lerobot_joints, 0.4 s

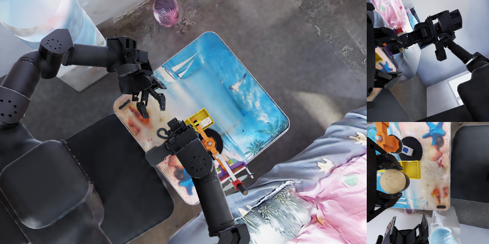R joints -67 -44 89 -113 27 -16 63, 373 -42 251, 11 30 -95, 4 95 30, 52. L joints -41 38 -84 -63 52 -62 -71, 343 52 271, -36 -93 -2, -83 33 -45, 65. Camera 313 -153 1497, 7 9 -99, 78 -62 0
{"right_j1.pos": -67.4, "right_j2.pos": -44.4, "right_j3.pos": 88.9, "right_j4.pos": -113.0, "right_j5.pos": 26.8, "right_j6.pos": -15.5, "right_j7.pos": 63.2, "right_grip.pos": 50, "left_j1.pos": -41.5, "left_j2.pos": 38.0, "left_j3.pos": -83.8, "left_j4.pos": -62.5, "left_j5.pos": 51.8, "left_j6.pos": -61.9, "left_j7.pos": -70.7, "left_grip.pos": 62}

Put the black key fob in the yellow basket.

{"right_j1.pos": -67.9, "right_j2.pos": -40.0, "right_j3.pos": 90.9, "right_j4.pos": -108.0, "right_j5.pos": 26.0, "right_j6.pos": -14.4, "right_j7.pos": 68.2, "right_grip.pos": 11, "left_j1.pos": -43.8, "left_j2.pos": 39.9, "left_j3.pos": -84.3, "left_j4.pos": -63.6, "left_j5.pos": 45.4, "left_j6.pos": -61.7, "left_j7.pos": -68.9, "left_grip.pos": 57}
